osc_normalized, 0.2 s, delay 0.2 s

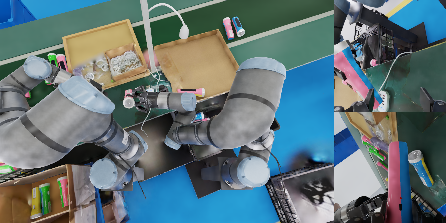R 346 225 199, 21 91 -34, -67 -12 -73, 37. L 359 364 186, -20 -74 -64, -19 67 -72, 65. Camera -7 39 954, 35 1 -94, -1 -100 -1

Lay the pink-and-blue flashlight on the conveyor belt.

[0.215, -0.323, 0.061, -0.185, -0.165, -0.084, 1.00, 0.001, 0.002, 0.000, 0.000, 0.000, 0.000, -0.47]
